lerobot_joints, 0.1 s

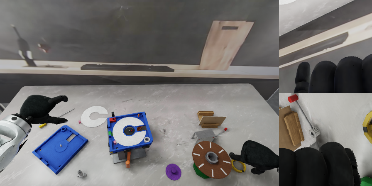R joints -104 -15 70 -76 -99 -12 -47, 362 -469 54, 10 -9 -99, -71 -71 0, 69, tips -24 -107 192, -8 -196 204, 2 -129 114, 45 -151 89, 21 -128 75. L joints 61 -2 -27 -115 28 25 18, 474 315 225, 38 -36 -85, 92 17 34, 69, tips -52 114 210, -45 193 197, -16 130 115, -2 131 104, 11 127 97. Camera 86 -10 711, 72 0 -70, 1 -100 1
{"right_j1.pos": -104.3, "right_j2.pos": -15.4, "right_j3.pos": 70.0, "right_j4.pos": -75.9, "right_j5.pos": -99.2, "right_j6.pos": -12.5, "right_j7.pos": -47.2, "right_grip.pos": 70, "right_thumb_x.pos": -24.1, "right_thumb_y.pos": -107.0, "right_thumb_z.pos": 192.1, "right_index_x.pos": -7.6, "right_index_y.pos": -195.9, "right_index_z.pos": 204.0, "right_middle_x.pos": 2.0, "right_middle_y.pos": -129.4, "right_middle_z.pos": 113.8, "right_ring_x.pos": 44.7, "right_ring_y.pos": -150.8, "right_ring_z.pos": 88.9, "right_little_x.pos": 21.0, "right_little_y.pos": -127.6, "right_little_z.pos": 74.9, "left_j1.pos": 60.7, "left_j2.pos": -2.2, "left_j3.pos": -26.8, "left_j4.pos": -115.1, "left_j5.pos": 27.6, "left_j6.pos": 25.1, "left_j7.pos": 18.0, "left_grip.pos": 71, "left_thumb_x.pos": -51.7, "left_thumb_y.pos": 114.2, "left_thumb_z.pos": 209.8, "left_index_x.pos": -45.0, "left_index_y.pos": 192.6, "left_index_z.pos": 197.5, "left_middle_x.pos": -16.1, "left_middle_y.pos": 130.4, "left_middle_z.pos": 115.4, "left_ring_x.pos": -2.1, "left_ring_y.pos": 131.3, "left_ring_z.pos": 104.1, "left_little_x.pos": 11.4, "left_little_y.pos": 127.2, "left_little_z.pos": 97.5}

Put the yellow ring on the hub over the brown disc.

{"right_j1.pos": -103.2, "right_j2.pos": -16.9, "right_j3.pos": 69.4, "right_j4.pos": -74.8, "right_j5.pos": -100.4, "right_j6.pos": -12.4, "right_j7.pos": -47.2, "right_grip.pos": 73, "right_thumb_x.pos": -23.5, "right_thumb_y.pos": -107.5, "right_thumb_z.pos": 192.0, "right_index_x.pos": -7.0, "right_index_y.pos": -195.2, "right_index_z.pos": 203.9, "right_middle_x.pos": 2.0, "right_middle_y.pos": -129.4, "right_middle_z.pos": 113.9, "right_ring_x.pos": 44.7, "right_ring_y.pos": -150.8, "right_ring_z.pos": 88.9, "right_little_x.pos": 21.0, "right_little_y.pos": -127.6, "right_little_z.pos": 74.8, "left_j1.pos": 60.7, "left_j2.pos": -2.2, "left_j3.pos": -26.8, "left_j4.pos": -115.1, "left_j5.pos": 27.6, "left_j6.pos": 25.1, "left_j7.pos": 18.0, "left_grip.pos": 73, "left_thumb_x.pos": -51.0, "left_thumb_y.pos": 114.4, "left_thumb_z.pos": 209.9, "left_index_x.pos": -45.0, "left_index_y.pos": 192.6, "left_index_z.pos": 197.5, "left_middle_x.pos": -16.1, "left_middle_y.pos": 130.4, "left_middle_z.pos": 115.4, "left_ring_x.pos": -2.1, "left_ring_y.pos": 131.3, "left_ring_z.pos": 104.1, "left_little_x.pos": 11.4, "left_little_y.pos": 127.2, "left_little_z.pos": 97.4}
